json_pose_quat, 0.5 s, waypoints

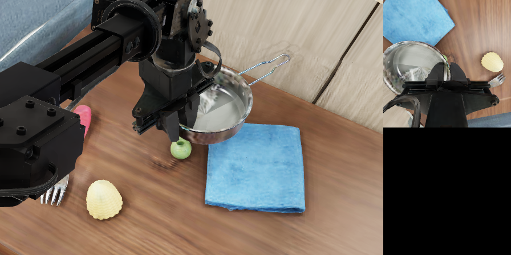R 381 42 66, -1 1 -100, -95 30 2, 9. Camera 35 -181 579, 54 31 -78, 50 -86 0
{"arm": {"position": [0.381, 0.042, 0.066], "rotation": [0.002, 0.593, -0.805, -0.010], "gripper": 0.009}}

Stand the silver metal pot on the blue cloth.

{"arm": {"position": [0.369, -0.024, 0.049], "rotation": [0.000, 0.691, -0.723, -0.007], "gripper": 0.000}}
